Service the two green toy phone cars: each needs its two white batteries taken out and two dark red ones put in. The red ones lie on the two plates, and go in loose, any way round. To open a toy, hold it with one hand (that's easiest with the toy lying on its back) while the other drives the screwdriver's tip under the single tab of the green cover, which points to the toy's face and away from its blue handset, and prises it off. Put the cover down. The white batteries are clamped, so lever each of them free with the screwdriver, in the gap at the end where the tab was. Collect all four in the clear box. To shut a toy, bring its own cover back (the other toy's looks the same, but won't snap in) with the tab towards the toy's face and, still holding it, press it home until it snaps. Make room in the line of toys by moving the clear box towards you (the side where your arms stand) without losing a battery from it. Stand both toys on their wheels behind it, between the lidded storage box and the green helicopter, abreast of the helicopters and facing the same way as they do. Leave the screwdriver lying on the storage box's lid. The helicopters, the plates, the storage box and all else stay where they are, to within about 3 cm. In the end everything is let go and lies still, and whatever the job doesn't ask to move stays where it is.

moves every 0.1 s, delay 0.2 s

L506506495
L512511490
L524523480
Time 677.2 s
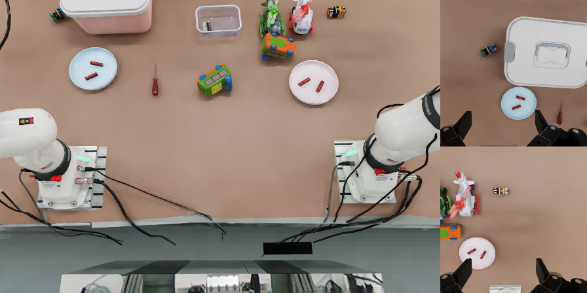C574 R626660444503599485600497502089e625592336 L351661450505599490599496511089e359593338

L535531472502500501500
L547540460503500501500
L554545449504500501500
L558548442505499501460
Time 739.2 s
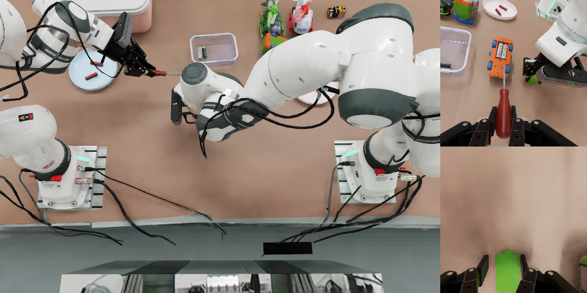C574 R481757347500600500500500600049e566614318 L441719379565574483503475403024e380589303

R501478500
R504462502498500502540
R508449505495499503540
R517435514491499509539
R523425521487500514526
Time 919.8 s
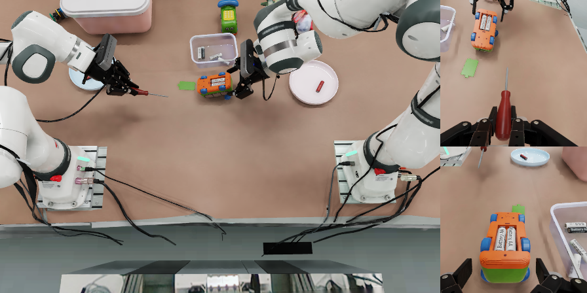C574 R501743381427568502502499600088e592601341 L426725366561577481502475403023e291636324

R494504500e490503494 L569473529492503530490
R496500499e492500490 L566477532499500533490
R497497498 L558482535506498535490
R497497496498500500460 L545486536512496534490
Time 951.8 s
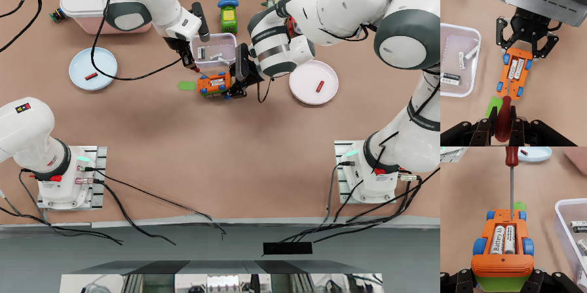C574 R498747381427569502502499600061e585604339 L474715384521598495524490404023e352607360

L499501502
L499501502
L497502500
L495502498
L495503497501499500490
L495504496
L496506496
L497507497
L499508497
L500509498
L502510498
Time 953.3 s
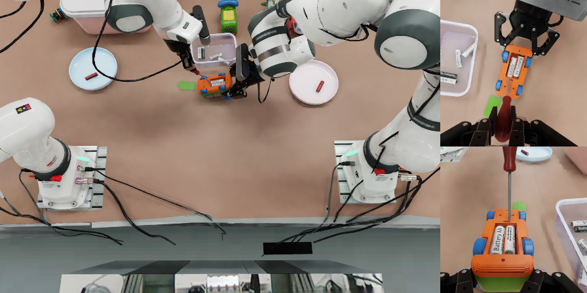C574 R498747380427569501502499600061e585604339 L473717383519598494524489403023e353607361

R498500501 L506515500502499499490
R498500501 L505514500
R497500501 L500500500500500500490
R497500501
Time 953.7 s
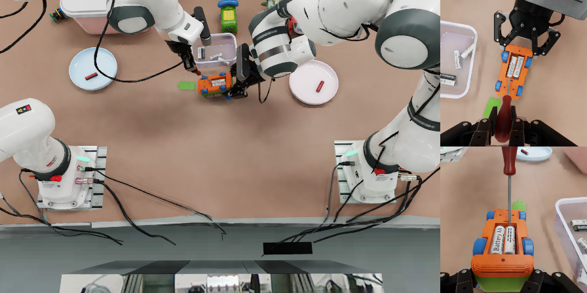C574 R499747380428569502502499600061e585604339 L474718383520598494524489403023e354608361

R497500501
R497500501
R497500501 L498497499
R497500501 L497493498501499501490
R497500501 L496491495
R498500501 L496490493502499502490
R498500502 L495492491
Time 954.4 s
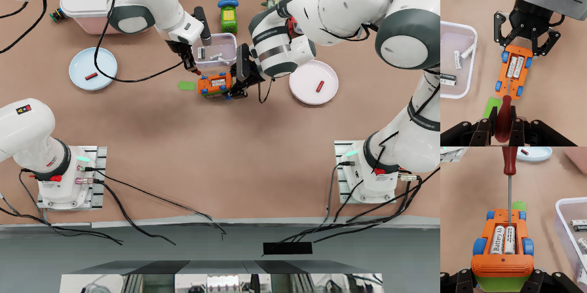C574 R499747380427569501502500600061e585604339 L474718383519598494523489403023e354608361

R498500502 L495495489
R499500502 L495498490501497501490
R499501502 L494501490501497501490
L493502493501497501490
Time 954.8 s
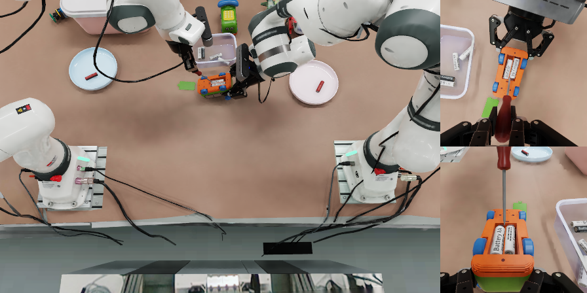C574 R498747380427569501501500600061e585604339 L475715381519598494522490403023e354607360

L493502495501497501490
L493501497501497501490
L493501497501497501490
L493501497501497501490
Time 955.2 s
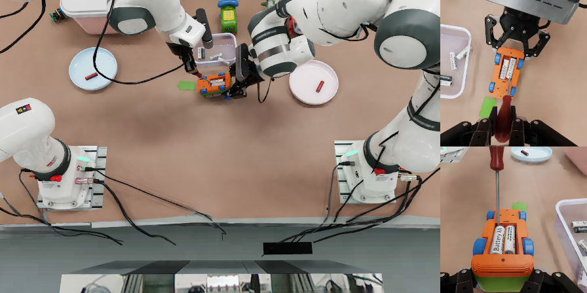C574 R498747381427569501501499600061e585604339 L475716380519598494522490403023e354607360

L493501497501497501490
L494501498
L496500500
L498500502
L500500502
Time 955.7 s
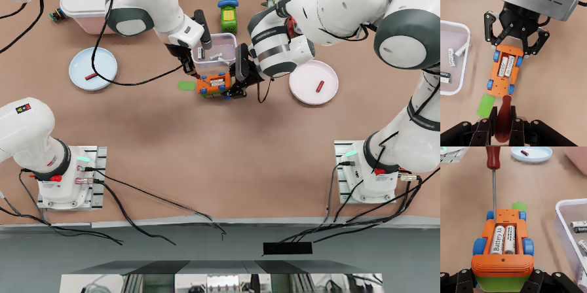C574 R498747381427569501501499600061e585604339 L474716378518598493524489404023e353607360

L502499502
L502499501
hold
hold
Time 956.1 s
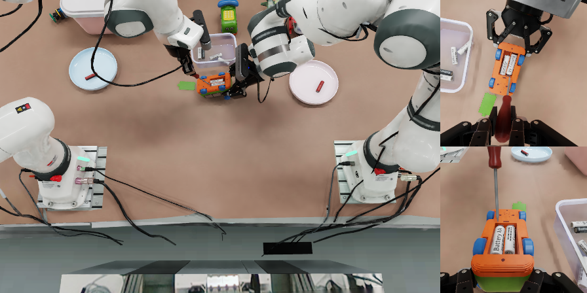C574 R498747381427569501502500600061e585604339 L473716379518598495525491404023e354605358

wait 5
L501500500499500501490
L501500500499500502490
L502500501499501503490
L502499501499501504490
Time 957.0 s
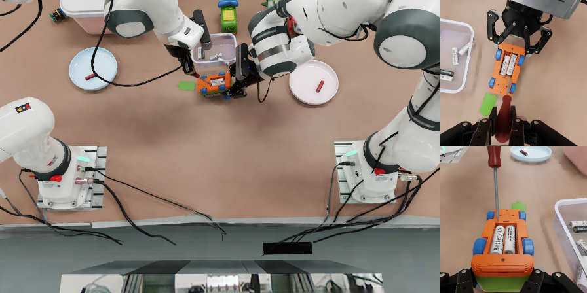C574 R498747381427569502502500600061e585604339 L473716379518598496525491404023e355605357

L501499502499501505490
L502500503499501505490
L501501503500501504490
L501503503500501504490
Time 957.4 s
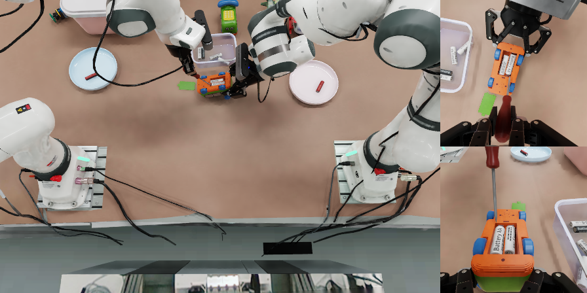C574 R498747381427569502502500600061e585604339 L474716378516599495525491404023e356605358

L501504503500501503490
L501505503
L502505504
L502506504
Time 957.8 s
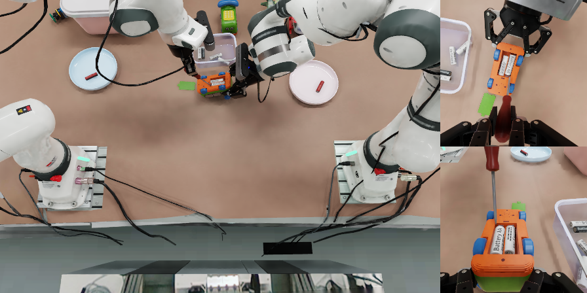C574 R498747381427569502502500600061e585604339 L474716378515599495525491404023e357605358

L503506504
L504506504
L504507503
L505507503
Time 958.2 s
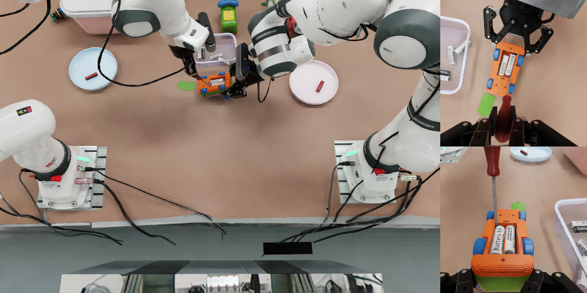C574 R498747381427569502502500600061e585604339 L475718378514599494525491404023e358605359

L505507503
L504506504
L503504504
L502503504
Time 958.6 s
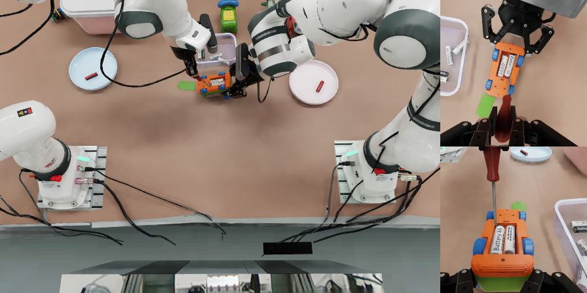C574 R498747381427569502502500600061e585604339 L476719378513599494525491404023e360606359

L502503504
L502503504
L502502504
L501502503
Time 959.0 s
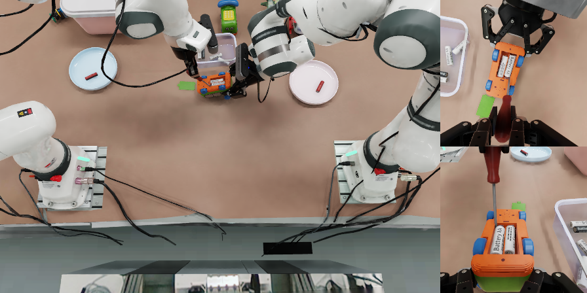C574 R498747381427569502502499600061e585604339 L476720378513599494525491404023e361606360

L501501502
hold
hold
hold
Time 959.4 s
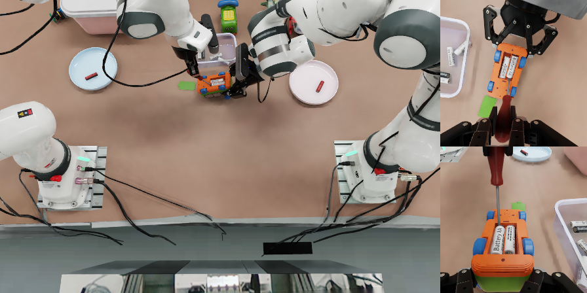C574 R498747381427569502502499600061e585604339 L476720379512599495525492403023e361606360

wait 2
L499501499499500498490
L497502499499500496490
L496503499499500494490
L495504499499500492490
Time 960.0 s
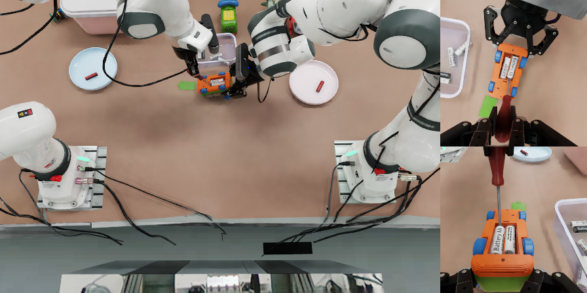C574 R498747381427569502502499600061e585604339 L476720380513599495525492403023e361606360

L493505497498500491490
L493505496498501491490
L493505495498501491490
L493505494499502491490
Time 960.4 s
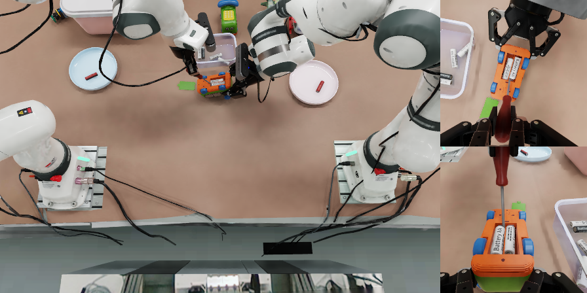C574 R498747381427569502502499600061e585604339 L475721381517598496525491404023e358607360

L493505493499502491490
L493505493499502491490
L493505493499503491490
L493505492499503491490
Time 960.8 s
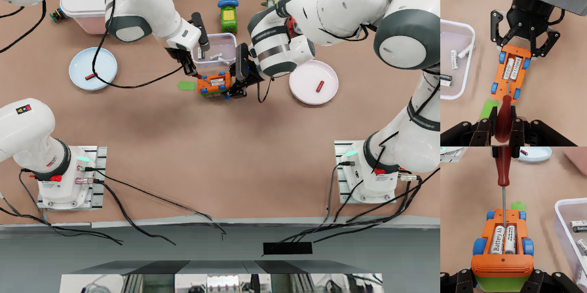C574 R498747381427569502502499600061e585604339 L474722381524597495525489404023e354608361

L493505492499503491490
L492505492499503491490
L492505492499502491490
L492504492499502491490
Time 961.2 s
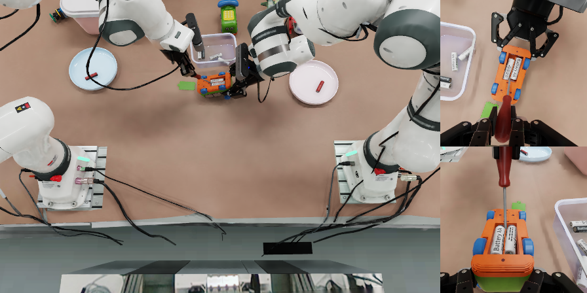C574 R498747381427569502502499600061e585604339 L473723382531595496524488404023e350609361

L492504492499502491490
L492504492499503491490
L492504492499503491490
L492504492499503491490
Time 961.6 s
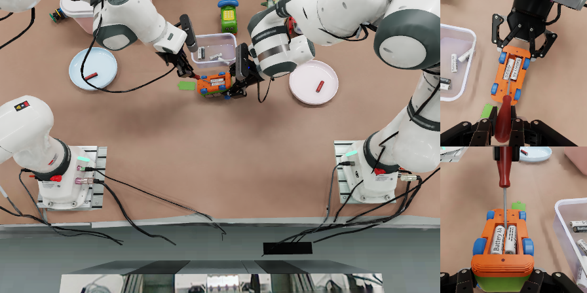C574 R498747381427569502502499600061e585604339 L472724382538593496524486404023e347610361

L491504492498503491490
L491504492499502491490
L491504492499502491490
L491504491499502491490
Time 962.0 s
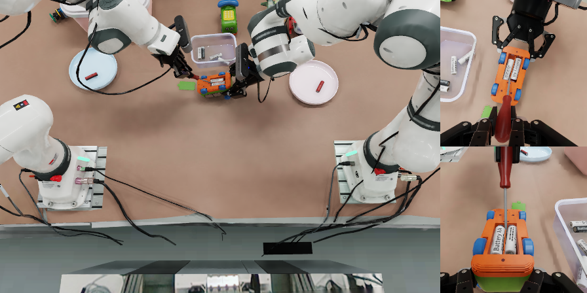C574 R498747381427569502502499600061e585604339 L471725382544590496522485404023e344611362

L491504492499503491490
L491504492499503491490
L491504492499502491490
L491504491499502491490
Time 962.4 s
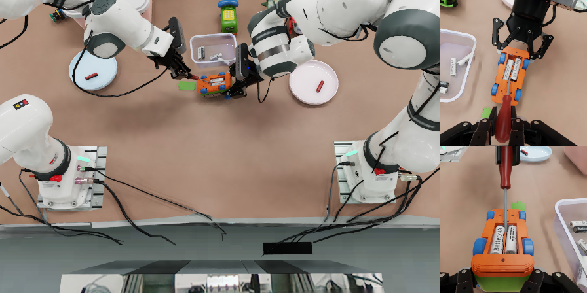C574 R498747381427569502502499600061e585604339 L470726382550586496520483404023e341613363

L491504491499502492490
L491504491499502492490
L491504491499502492490
L491504491500502492490
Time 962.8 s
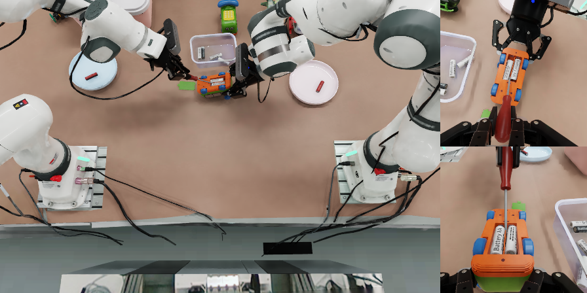C574 R498747381427569502502499600061e585604339 L469728382556582495519482404023e339615364

L491505491500502491490
L491505492500502492490
L492504492500502492490
L494504492500502493490
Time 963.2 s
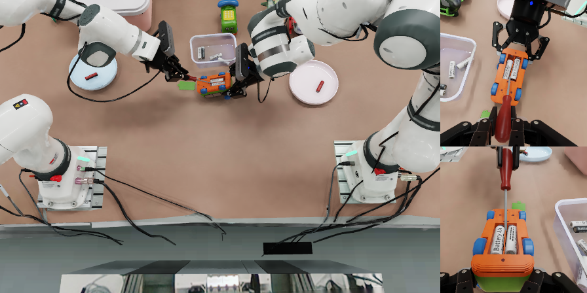C574 R498747381427569502502499600061e585604339 L467729382562578495518480404023e338617365

L495503492500502495490
L496501492500502496490
L497500492
L497500492
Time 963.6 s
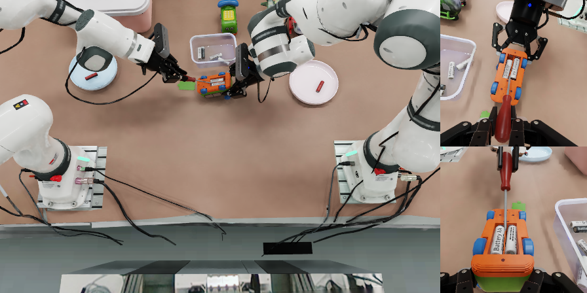C574 R498747381427569502502499600061e585604339 L466730381566575495516479404023e337618366

L497499492
L497499492
L498499492
L498499493
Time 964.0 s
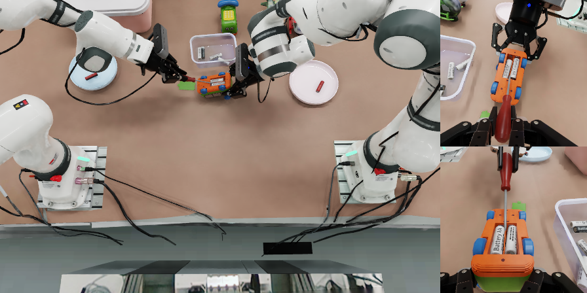C574 R498747381427569502501499600061e585604339 L466731381567574495515479403023e336619367

L499499495
R501500502 L499499496
R501500503 L500499497
R501500503
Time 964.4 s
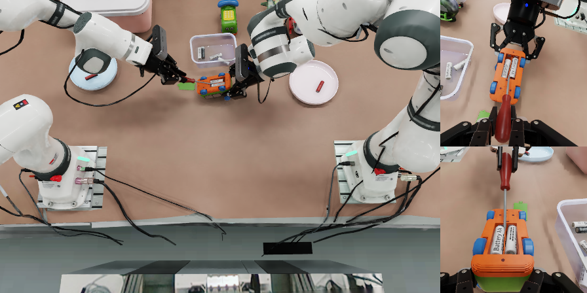C574 R498747380427569501501499600061e585604339 L465731380568573494514479403023e336619367

R501500503
R501500503 L500499502
R501500503 L500499502
R501500503 L500499502
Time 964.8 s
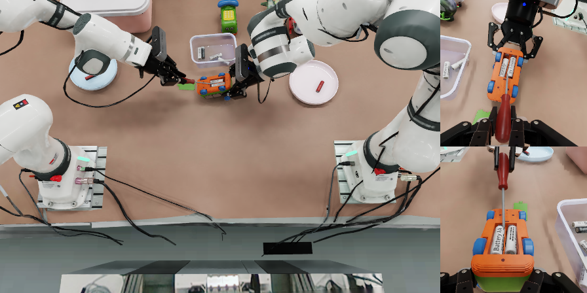C574 R498747380427569501501500600061e585604339 L465731379568573494514479403023e336619367

R501500503 L500499503
R501500503 L500500504
R501500503 L499500504
R501500503 L499501505
R501500503 L499501505
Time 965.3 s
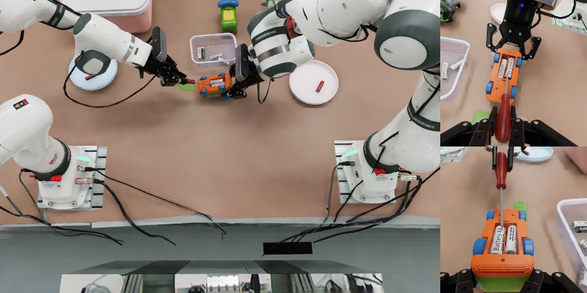C574 R498747380427569501501500600061e585604339 L466730378568573493513479403023e336619366

R501500503 L499501504
R501500503 L500501503
R501500503 L500500503
R501500502 L500500502
R501500502 L500500502
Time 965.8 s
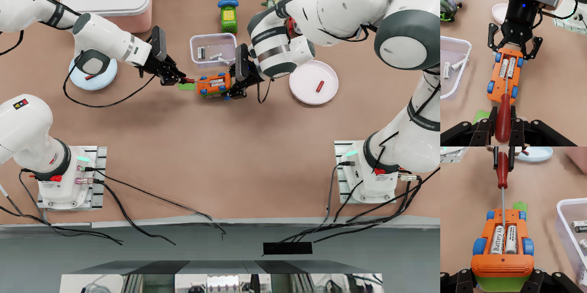C574 R498747380427569501502500600061e585604339 L465730379568573494514479403023e336619366

R501500502
R501500502
R501500502 L500499502500501502490
R501500502 L500497502499501504490
R501500502 L500494503499501504490
R501500502 L501492502498502503490
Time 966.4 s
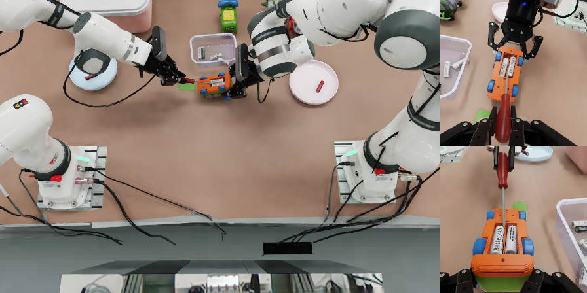C574 R498747380427569501502500600061e585604339 L465730379567574494514479403023e335619366

R501500502 L501491501498502503490
R501500502 L502490500497503503490
L504488499497502506490
L507487499497502508490
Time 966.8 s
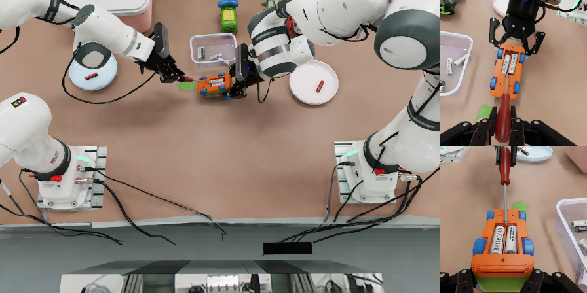C574 R498747380427569501502500600061e585604339 L464729380561579493514480403023e332619364

L510484499498501512490
L512483499499501516490
L513482499500500519490
L514483500500498521490
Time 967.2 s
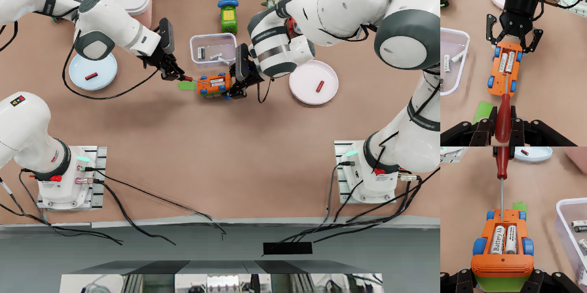C574 R498747380427569501502500600061e585604339 L464725379552584489514479403023e330619363

L515485502501497522490
L514487505503497522490
L513490508505497520490
L511492510505497518490
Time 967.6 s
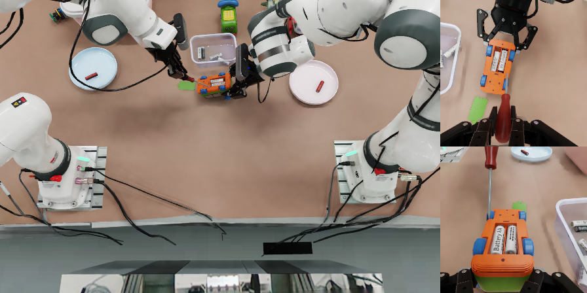C574 R498747380427569501502500600061e585604339 L468719376536592484515478404023e336615363

L509494511505497515490
L508496512505496514490
L507497513505496512490
L507499514504496511490
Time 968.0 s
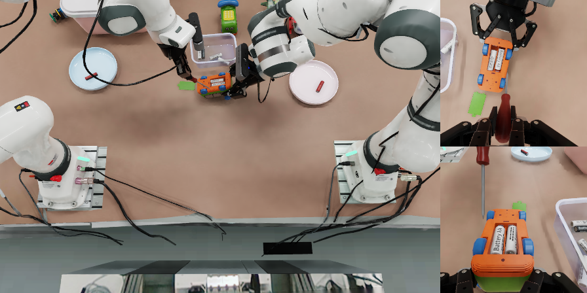C574 R498747380427569501502500600061e585604339 L471716375520597485517481403023e347611363

L505500514504496508490
L503501515504496506490
L501502514504496504490
L499503514504496503490
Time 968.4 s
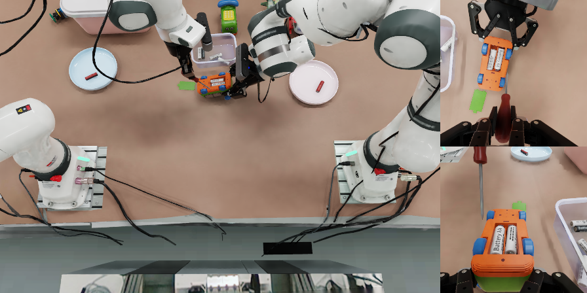C574 R498747381427569501502500600061e585604339 L473715375513598485519483403023e353610363

L499503513504496503490
L499502513504496503490
L500502511504497503490
L501500508503498502490
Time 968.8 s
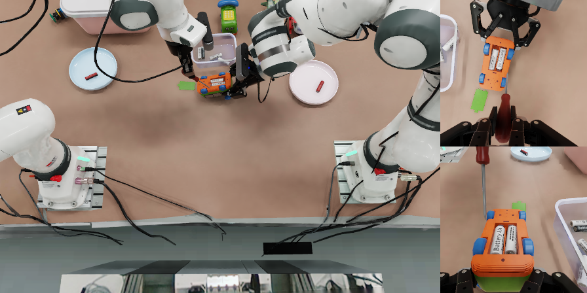C574 R498747381427569501502500600061e585604339 L473715376512598486520484403023e354609363

L501500504
hold
hold
L499501499
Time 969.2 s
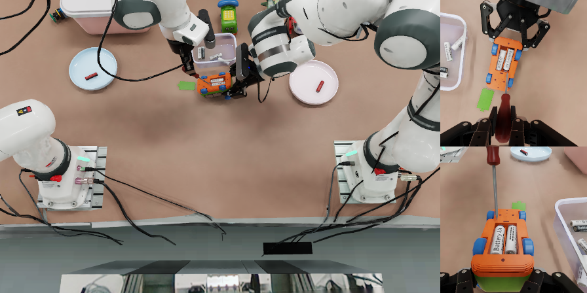C574 R498747381427569501502500600061e585604339 L473715378510599490522488403023e357608361

L500501498
L500501498
L500501498
L501500498
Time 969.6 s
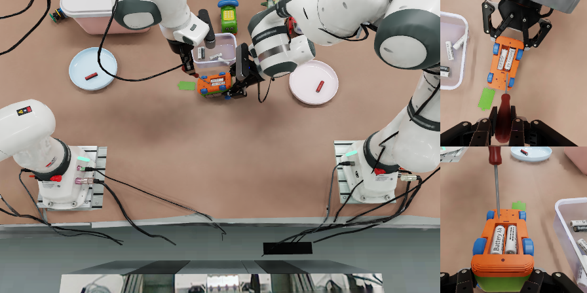C574 R498747381427569501502500600061e585604339 L473715379509599490523488403023e357607361

L501500498
L501500498
L501500498
L502501497
L504502497
L505503497
L506504497
L506505498
L507505499
L508505500
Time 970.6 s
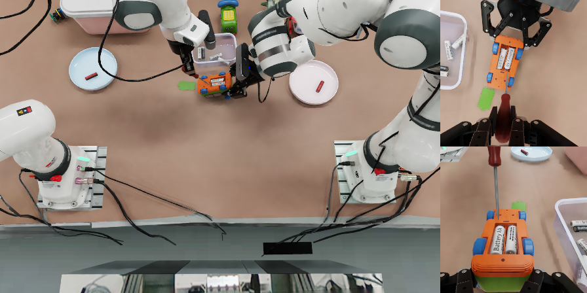C574 R499747381427569501502499600061e585604339 L473716378509599490523488403023e357607361

L509506500
L510506500
L510507500
L511509500
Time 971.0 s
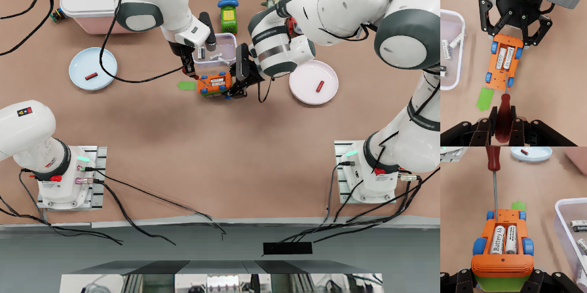C574 R499747381427569501501499600061e585604339 L473717378508599489523488403023e358607361

L511511500
R498500499 L511512500
R497500499 L511514499
R496500498 L511514498
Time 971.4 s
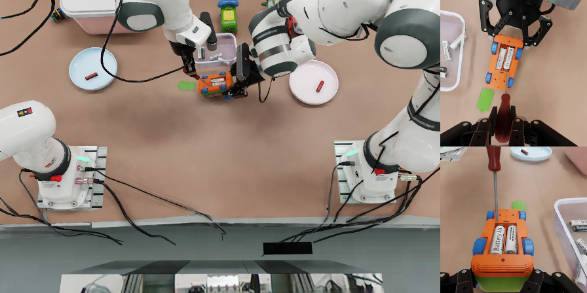C574 R499747381428569502501499600061e585604339 L473718378508599489523488403023e359608362

R496500498 L510513498
R495500498 L510513497
R495500498 L509513496
R495499498 L509513496
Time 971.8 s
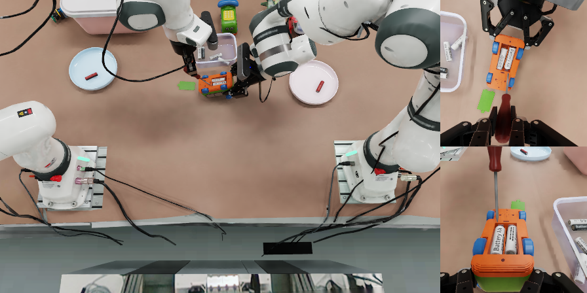C574 R500747381428569502502499600061e586604339 L474718379508599490523488403023e360608362

R495499498 L509513496
R495499498 L509513496
R495499498 L509513496
R495499498 L509512496
R495499498 L509512496
R495499498 L509512495
R495499498 L509512495
R495499498 L509512495
R495499498 L508509496500501499490
R495499498 L507506496
R495499498 L505502496501500500490
R495499498 L504499496
R495499498 L504497497
R495499498 L504495497502500501490
R495499498 L504495499
R495499498 L505495500
R495499498 L504496502
R495499498 L502496502
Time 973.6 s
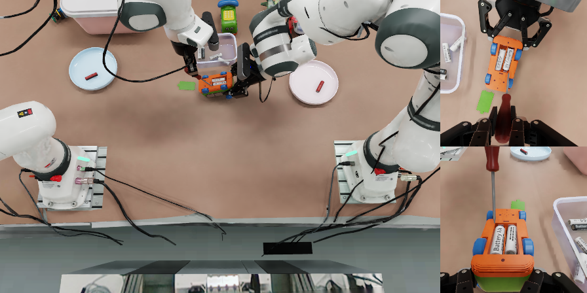C574 R500747381428569502502499600061e586604339 L475717378508599490522488403023e360608362

R495499498 L501497502
R495499498 L500498502
R495499498 L500498502
R495499498 L500498502
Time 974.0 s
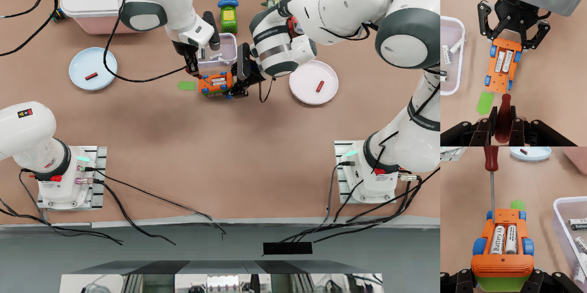C574 R500747381428569502502499600061e586604339 L476717378509599490522488403023e360608362

R495499498 L500498502
R495499498 L500499502
R495500498 L499499503
R496500500 L499500503
R498500502 L499500503
